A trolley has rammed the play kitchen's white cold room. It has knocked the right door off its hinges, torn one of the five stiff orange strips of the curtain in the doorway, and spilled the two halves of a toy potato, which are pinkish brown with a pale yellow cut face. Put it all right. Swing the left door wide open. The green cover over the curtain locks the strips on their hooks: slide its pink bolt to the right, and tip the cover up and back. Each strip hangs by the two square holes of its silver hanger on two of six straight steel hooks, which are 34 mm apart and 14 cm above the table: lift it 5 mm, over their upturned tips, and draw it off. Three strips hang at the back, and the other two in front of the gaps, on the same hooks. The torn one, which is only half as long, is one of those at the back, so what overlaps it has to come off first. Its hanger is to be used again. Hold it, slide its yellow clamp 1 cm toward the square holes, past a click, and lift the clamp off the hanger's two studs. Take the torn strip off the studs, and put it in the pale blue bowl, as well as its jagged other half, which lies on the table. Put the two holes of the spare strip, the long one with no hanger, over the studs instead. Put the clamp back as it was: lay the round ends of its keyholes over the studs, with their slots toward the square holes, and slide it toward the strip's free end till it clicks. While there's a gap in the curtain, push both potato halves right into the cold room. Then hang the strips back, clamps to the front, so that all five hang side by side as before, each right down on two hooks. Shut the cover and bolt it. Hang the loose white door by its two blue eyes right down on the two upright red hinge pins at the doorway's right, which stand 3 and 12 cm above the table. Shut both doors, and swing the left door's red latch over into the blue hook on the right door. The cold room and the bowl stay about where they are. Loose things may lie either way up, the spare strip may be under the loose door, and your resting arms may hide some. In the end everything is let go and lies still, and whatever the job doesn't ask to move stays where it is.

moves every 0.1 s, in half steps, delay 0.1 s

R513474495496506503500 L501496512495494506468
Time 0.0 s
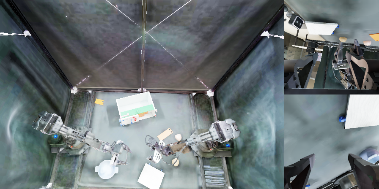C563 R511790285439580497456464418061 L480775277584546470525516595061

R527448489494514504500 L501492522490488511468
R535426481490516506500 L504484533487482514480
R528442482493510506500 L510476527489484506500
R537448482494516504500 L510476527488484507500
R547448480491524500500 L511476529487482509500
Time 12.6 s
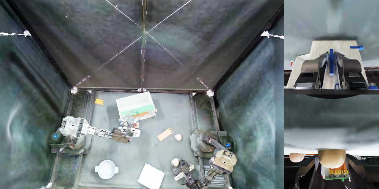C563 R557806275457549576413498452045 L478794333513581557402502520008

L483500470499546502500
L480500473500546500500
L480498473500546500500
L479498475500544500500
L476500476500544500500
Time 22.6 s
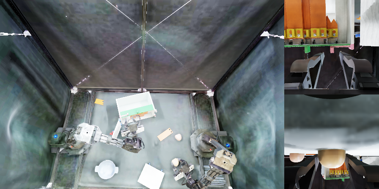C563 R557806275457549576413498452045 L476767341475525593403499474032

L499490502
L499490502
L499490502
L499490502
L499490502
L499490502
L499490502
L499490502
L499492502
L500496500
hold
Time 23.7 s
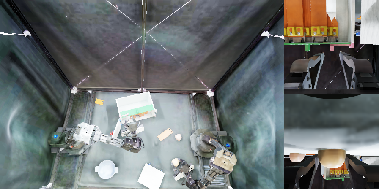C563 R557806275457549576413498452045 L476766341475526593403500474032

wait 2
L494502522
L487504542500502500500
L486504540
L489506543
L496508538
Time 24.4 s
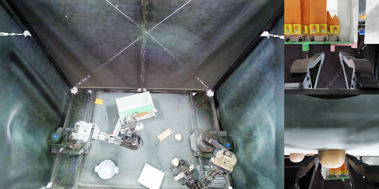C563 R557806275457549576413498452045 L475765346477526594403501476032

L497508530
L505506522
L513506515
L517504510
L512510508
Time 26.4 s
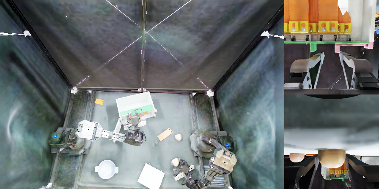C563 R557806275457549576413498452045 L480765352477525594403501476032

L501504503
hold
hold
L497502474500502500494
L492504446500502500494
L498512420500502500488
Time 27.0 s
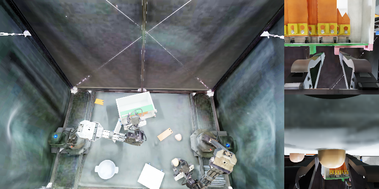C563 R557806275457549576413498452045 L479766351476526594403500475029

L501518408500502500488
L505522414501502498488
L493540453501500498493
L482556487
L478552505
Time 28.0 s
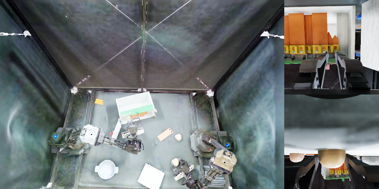C563 R557806275457549576413498452045 L476779342477525594403499476012

L491492515
L491490514
L490488517
L490488517
L491488518
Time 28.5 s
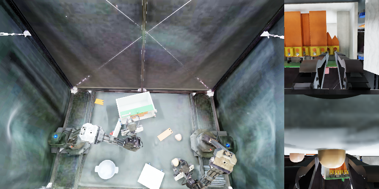C563 R557806275457549576413498452045 L475780346477526594403499476012

L491488518
L493488510
L494490504
L496490500
L496490500
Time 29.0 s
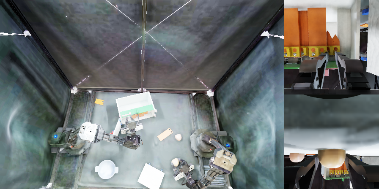C563 R557806275457549576413498452045 L474779349477526594403499476012

L496490500
L496490500
L496490500
L496490500
L496490500
L496492500
L496496500
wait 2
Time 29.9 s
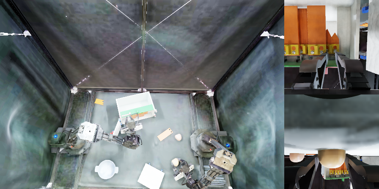C563 R557806275457549576413498452045 L473778349477526594403500476012

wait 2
L499486502500500500495
L498472504500500500495
L497464505500500500495
L499462506
L497462512
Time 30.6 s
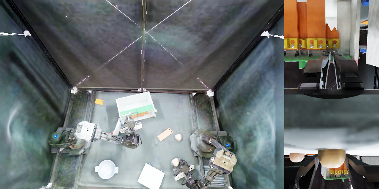C563 R557806275457549576413498452045 L473774349477526594403501476000

L498462514
L497464521
L496466522
L495474524
L496482522
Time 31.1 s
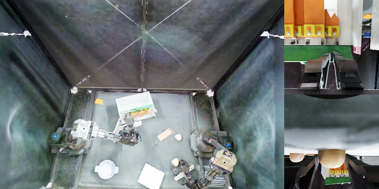C563 R557806275457549576413498452045 L472767352477525594403501476000

L498490519
L500496513
L499498513
L498498514
L497498516
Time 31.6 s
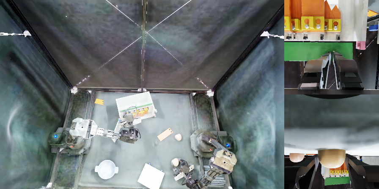C563 R557806275457549576413498452045 L471765356477525594403502476000

L498498514
L498500508
L500502504
hold
hold
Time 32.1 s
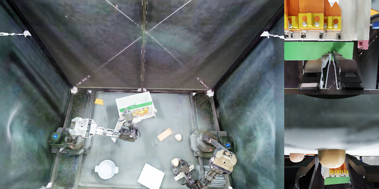C563 R557806275457549576413498452045 L471764358477525594403502476000

L512502475501502503540
L521504446501502503540
L527506433499502502540
L536530433501502503526
L539550445504500506514
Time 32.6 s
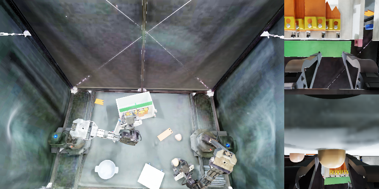C563 R557806275457549576413498452045 L473764351477525594403501476048

L538570467506500505505
L531574486507500503500
L526568497507500503500
L519546498
L519538498
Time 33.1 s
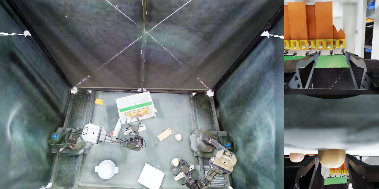C563 R557806275457549576413498452045 L479776347476520595403499476057

L516536499
L515536501503500499500
L513534501
L512528503
L510524502503500499500
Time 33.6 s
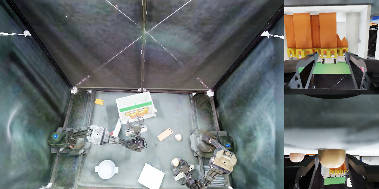C563 R557806275457549576413498452045 L482782347476518595403499476057

L508524502
L509524500
L511524501
L508518502
L505512503
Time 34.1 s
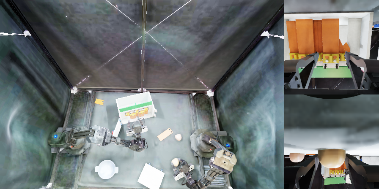C563 R557806275457549576413498452045 L483786347477518596403499476057

L504508500
L503508499
L503508499
L503508499
L503508499
L503508499
L503508499
L503506499
hold
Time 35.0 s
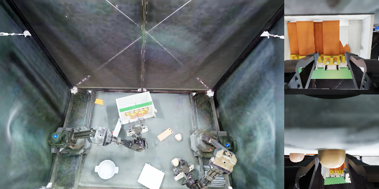C563 R557806275457549576413498452045 L483787347476517596403500476057

hold
hold
L497500512503500499500
L494500522
L492500527
L491500520
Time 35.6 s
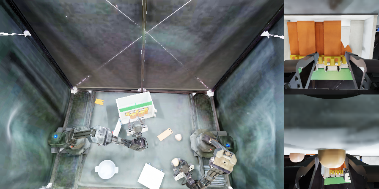C563 R557806275457549576413498452045 L483787349477517596403501476057

L492498516
L493496514
L492494516
L491492518
L492492516
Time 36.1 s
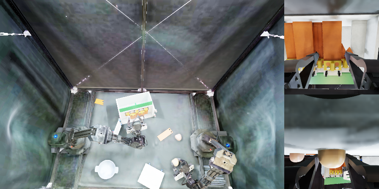C563 R557806275457549576413498452045 L482789353476516596403499476057

L494488513
L497488507
L496488503
L497488501
L497488501
L497488501
L497488501
L497488501
L497488501
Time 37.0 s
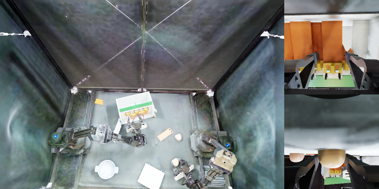C563 R557806275457549576413498452045 L482789355476516596403499476057

L497490501
L497494501
hold
hold
hold
L500500500500500500471
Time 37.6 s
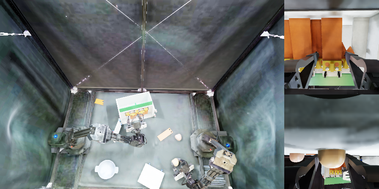C563 R557806275457549576413498452045 L482787355477516596403500476057

L498500499500500500471
L501500498500500500483
L500500500500500500486
L500498500500500500486
L501500498500500500486
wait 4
L500494496
L500490491
L502490492
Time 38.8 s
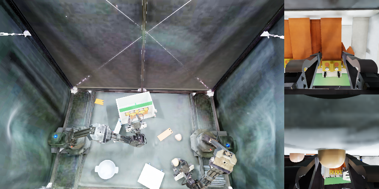C563 R557806275457549576413498452045 L481787355476516596403500476043

L502494492
L501496494
L501496494
L503496495
L503496495
L501496494
L502496492
L501496494
L501496494
L501498494
L501498494
L502498496
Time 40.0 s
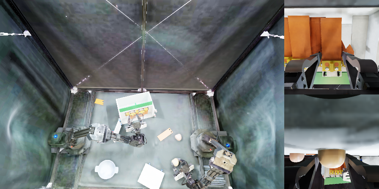C563 R557806275457549576413498452045 L481786355476516596403500476043

L502498496
L502498496
L502498496
L502498496
L502500496
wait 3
L503500493498502499490
L506500487500504500490
L507500486
L508500484500506500490
L507500486
L506500487
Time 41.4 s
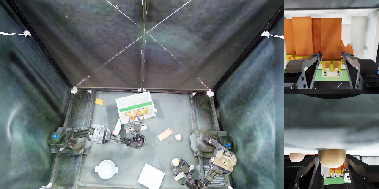C563 R557806275457549576413498452045 L482786352478516596402500478043

L505502494
L504502497
hold
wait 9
L507478466494504499490
L513454431489504499490
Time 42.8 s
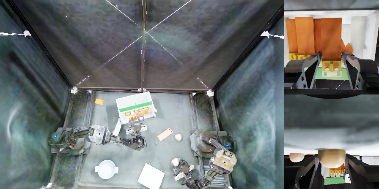C563 R557806275457549576413498452045 L483786350479517596402500479043

L510452412475506497490
L502462415463506494490
L494480429457506493490
L492488437455506492490
L492494437454506494490
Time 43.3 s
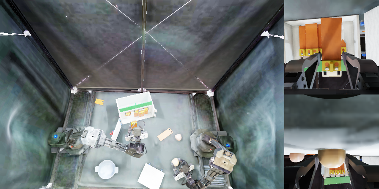C563 R557806275457549576413498452045 L484780333484538591401496484043

L492498437456506495490
L491502434456506495490
L491504434454506494490
L492506432454506494490
L491510434455508497490
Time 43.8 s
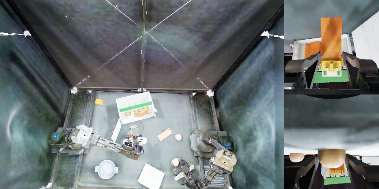C563 R557806275457549576413498452045 L483782319489566574401495490043

L489514433455508497490
L489516433455506497490
L489518433455506497490
L489520433455506497490
L489522433455506497490
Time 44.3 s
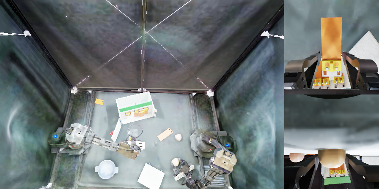C563 R557806275457549576413498452045 L482786305494587548400494498043

L489524433453506496490
L489526435453504496490
L490528438455504497490
L491530438455502497490
L492534437454502498490
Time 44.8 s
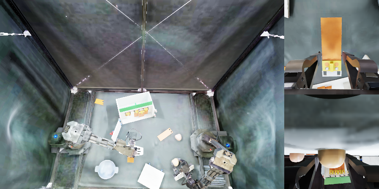C563 R557806275457549576413498452045 L480792289498598517400497507043

L492540437453502498490
L492542441455502497490
L495530460470500499490
L496536476482496500490
L495544487488496501490
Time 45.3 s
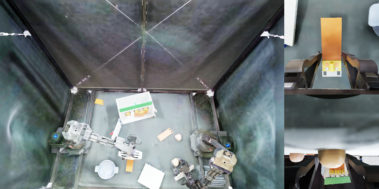C563 R557806275457549576413498452045 L479799277500599489401502512043

L495548491490496502490
L495544496492496503490
L496538500496496503490
L496532503
L496528503
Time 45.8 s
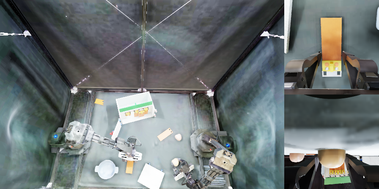C563 R557806275457549576413498452045 L478806275501599484401503512043

L495528502
L495524502
L495510502
L493502501
L494502504
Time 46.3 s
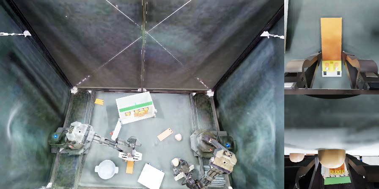C563 R557806275457549576413498452045 L478808275501599484401503512043

L495502502
hold
hold
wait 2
L499500502497496501519
L497502501497498501519
